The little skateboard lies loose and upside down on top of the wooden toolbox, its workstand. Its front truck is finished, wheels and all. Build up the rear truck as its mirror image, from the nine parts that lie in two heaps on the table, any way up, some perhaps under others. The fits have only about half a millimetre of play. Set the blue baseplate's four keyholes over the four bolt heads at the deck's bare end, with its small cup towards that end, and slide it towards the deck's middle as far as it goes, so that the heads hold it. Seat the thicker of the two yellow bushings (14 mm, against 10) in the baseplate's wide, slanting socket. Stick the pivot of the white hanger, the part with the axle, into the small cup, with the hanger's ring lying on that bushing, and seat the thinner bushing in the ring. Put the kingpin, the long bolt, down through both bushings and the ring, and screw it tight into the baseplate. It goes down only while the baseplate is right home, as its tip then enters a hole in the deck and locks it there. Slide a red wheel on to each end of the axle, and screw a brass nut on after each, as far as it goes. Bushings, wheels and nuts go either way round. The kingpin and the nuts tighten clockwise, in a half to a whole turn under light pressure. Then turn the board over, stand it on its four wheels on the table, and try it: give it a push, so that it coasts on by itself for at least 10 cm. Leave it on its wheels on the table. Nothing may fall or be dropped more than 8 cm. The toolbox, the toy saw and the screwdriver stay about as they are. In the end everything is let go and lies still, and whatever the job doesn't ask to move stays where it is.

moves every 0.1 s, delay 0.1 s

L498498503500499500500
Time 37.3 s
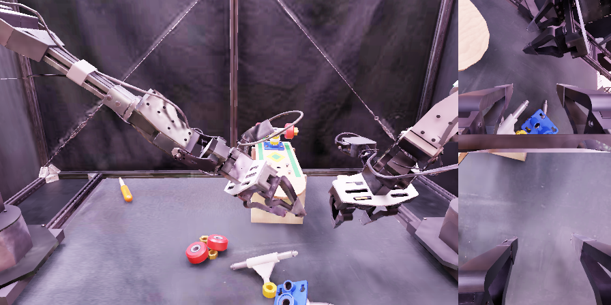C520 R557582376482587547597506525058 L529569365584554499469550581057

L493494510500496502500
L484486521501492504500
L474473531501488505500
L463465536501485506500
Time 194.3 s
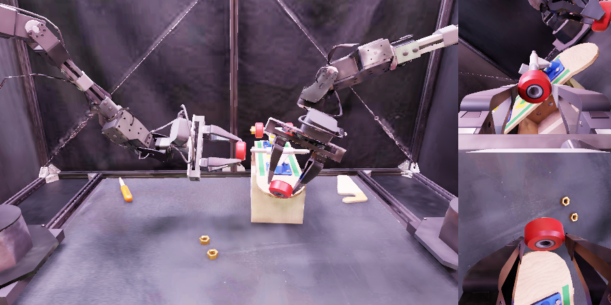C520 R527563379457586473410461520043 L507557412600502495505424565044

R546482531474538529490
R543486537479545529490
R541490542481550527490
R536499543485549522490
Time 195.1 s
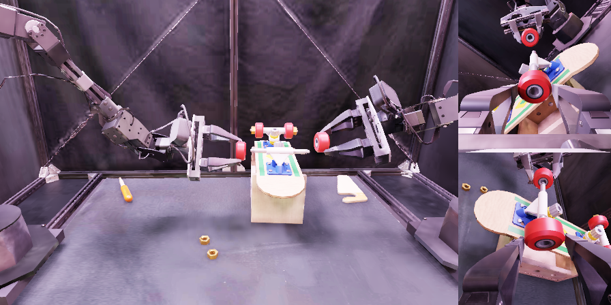C520 R550550405408533522499443582043 L507557412600502495505424565044

R499526510492506498490
R499522504493503498490
R500518500494501497490
R501516498495500497490
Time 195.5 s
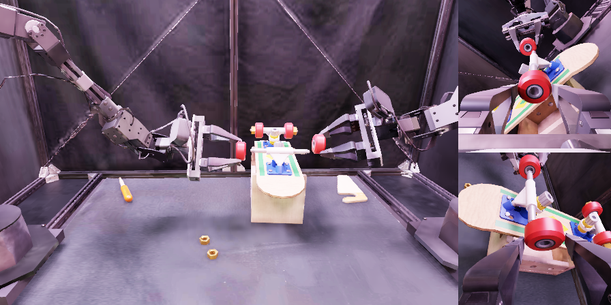C520 R550552409409532528507445584043 L507557412600502495505424565044

R500516497495499497490
R501516497495500497490
R501516498495500497490
R501512498496500498490
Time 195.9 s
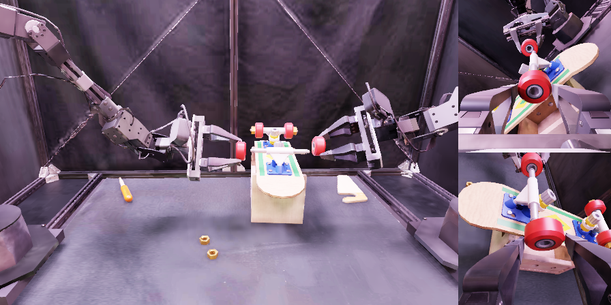C520 R550554409410534527506447584043 L507557412600502495505424565044

R500507499497500499490
R500504500
hold
hold
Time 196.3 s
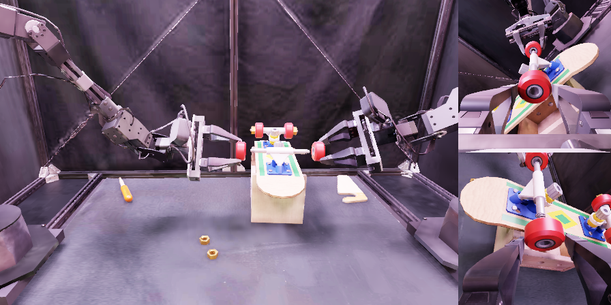C520 R550556409410536526505449586043 L507557412600502495505424565044

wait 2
R499499501 L501499499
R498499501 L503498499499501499490
R495499501 L506497498
R493498501501501501490 L508496497
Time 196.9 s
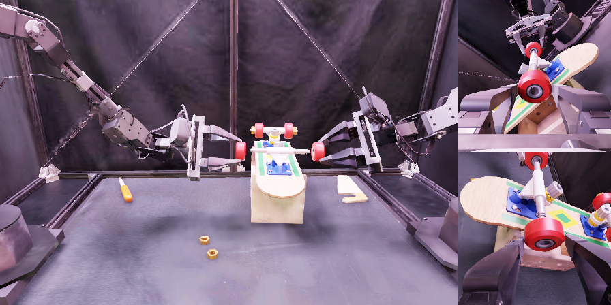C520 R550557409411536526505450586043 L508556412600502495505424565044

R492497500 L508498497
R493496500 L507499498
R496496500 L505500500
R496495501 L504499500
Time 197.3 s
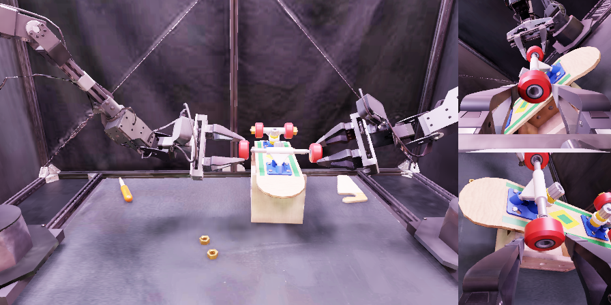C520 R548557409411536527507450587043 L509556411600501494505424565044

R497495501 L503500500
R497495500 L503499500
R496495500 L503500499
R497495501 L503500499
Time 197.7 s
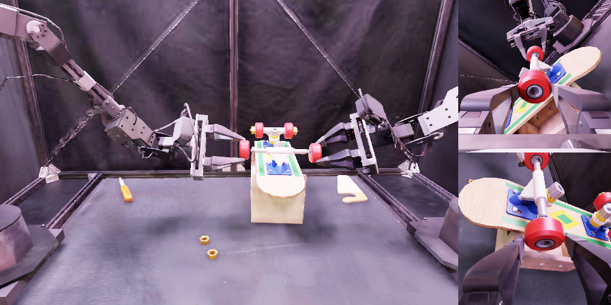C520 R548557409411536527507450587043 L509556411600501494505424565044

R498497500 L502500499
hold
hold
hold
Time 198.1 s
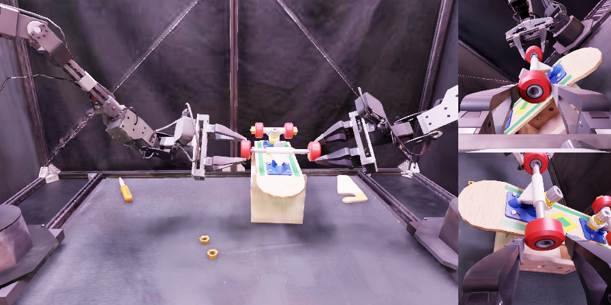C520 R547556409410535527506449586043 L510556411600501494505425565044

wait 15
R500500501496501500490 L500500500504500499490
R500501501493501500490 L501499501508500499490
R498500502485501501490 L503500500515500498490
R497501503480501502490 L505501499521500498490
R495500503476501503490 L506501498525500497490
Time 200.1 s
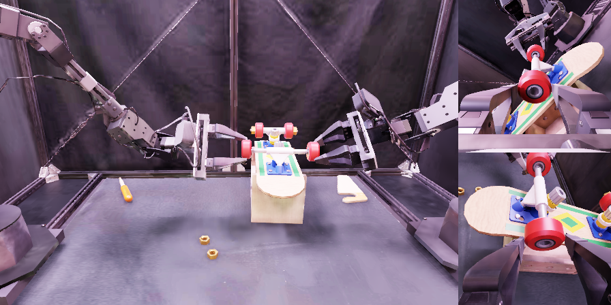C520 R546556408410537523507461592043 L511555411600501494504417555044

R494501502474500503490 L506500499527500497490
R494500501475499503490 L507501497526500497490
R495499502476499503490 L507500498525500497490
R496499501482499502490 L505500498519500498490
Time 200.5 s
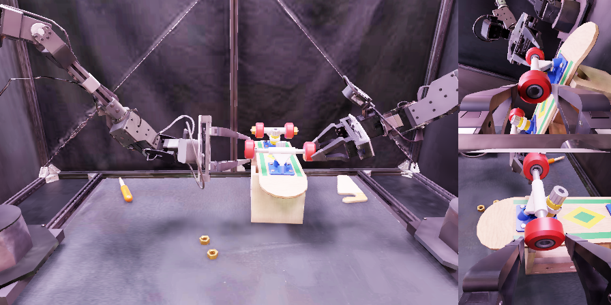C520 R544556409409540511509493599043 L513556411600500494502403525044

R497500501487499501490 L504500500513500498490
R498500500494499501490 L503501499507500499490
L503500499503500499490
L502500499
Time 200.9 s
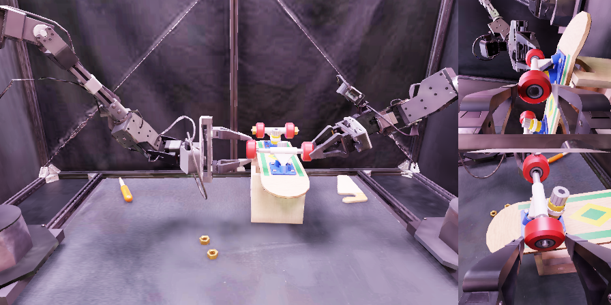C520 R544556409409541504508507599043 L513556411600500494500401511044

L502500499
L502501499
L501499499
hold
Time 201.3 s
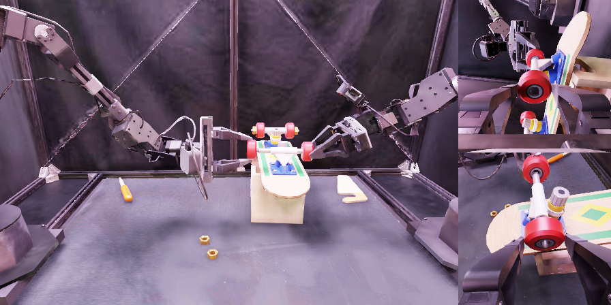C520 R544556409409541504508508599043 L514556411600499494500401510044

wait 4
L499500499
L497500499500499501490
L494500500
L490500501500497501490
L490500499
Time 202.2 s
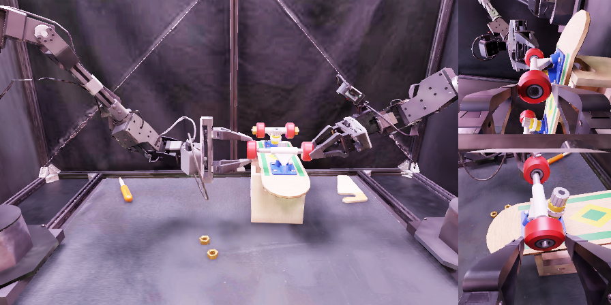C520 R543556409409540504508508599043 L513556411600500495501401510044

L492498498
L496498498
L499498498
L500498499
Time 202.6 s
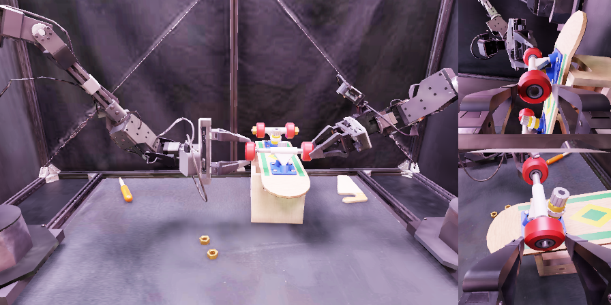C520 R543556409409540504508508599043 L513557411600501496501401511044

L500497500
L499498500
L499497500
L498498500
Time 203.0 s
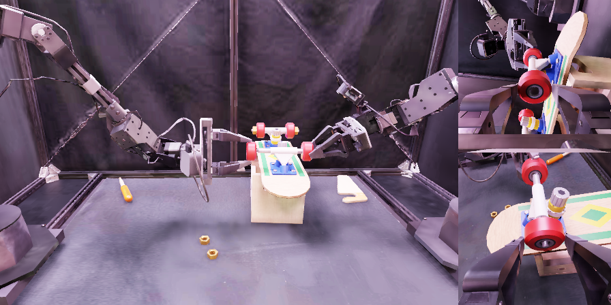C520 R543556409409540504508508599043 L513557411600501497501401511044

L498498500
L498498500
L498498500
L498497500
L498498500
L498499501
L498500501
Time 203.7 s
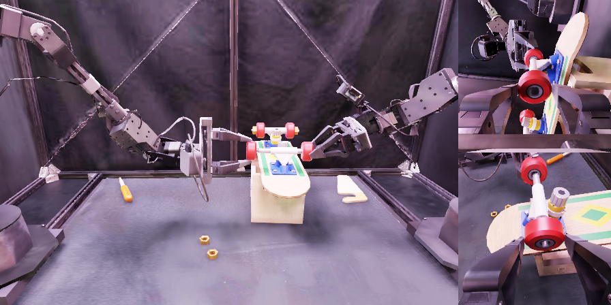C520 R543556409409540504508508599043 L513556410600501496501401510044

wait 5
L498500503
L496500503
L494500503
L493500504
